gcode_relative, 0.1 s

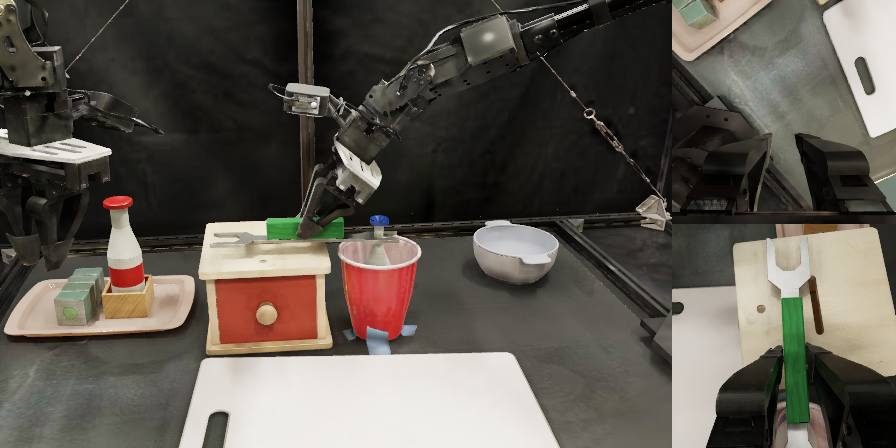R 153 23 140, 4 64 -77, 100 -8 -1, 16. L 17 277 178, -1 1 -100, -56 -83 0, 20. Camera -585 74 441, 92 -11 -37, -12 -99 0

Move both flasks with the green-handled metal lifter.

T1 G91 G1 X0.0 Y4.3 Z-0.6 A0.0 B0.0 C0.0 S0.0
T2 G91 G1 X0.0 Y0.0 Z0.0 A0.0 B0.0 C0.0 S20.2
